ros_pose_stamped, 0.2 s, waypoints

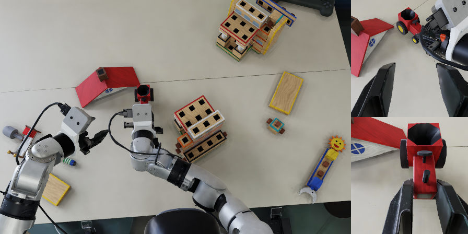R 387 77 61, 87 -2 -50, -3 -100 -2, 22. L 316 183 173, 55 -55 -63, -70 -72 2, 44. Camera 69 12 950, 31 -2 -95, -8 -100 0
right_pose: {position: {x: 0.3865, y: 0.0770, z: 0.0612}, orientation: {x: 0.865, y: -0.016, z: 0.501, w: 0.001}}
right_gripper: {position: 0.0219}
left_pose: {position: {x: 0.3156, y: 0.1832, z: 0.1732}, orientation: {x: 0.838, y: -0.334, z: 0.395, w: 0.172}}
left_gripper: {position: 0.0444}

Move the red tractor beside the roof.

right_pose: {position: {x: 0.3835, y: 0.0789, z: 0.0500}, orientation: {x: 0.868, y: -0.009, z: 0.497, w: 0.006}}
right_gripper: {position: 0.0092}
left_pose: {position: {x: 0.3157, y: 0.1829, z: 0.1732}, orientation: {x: 0.838, y: -0.334, z: 0.396, w: 0.172}}
left_gripper: {position: 0.0450}
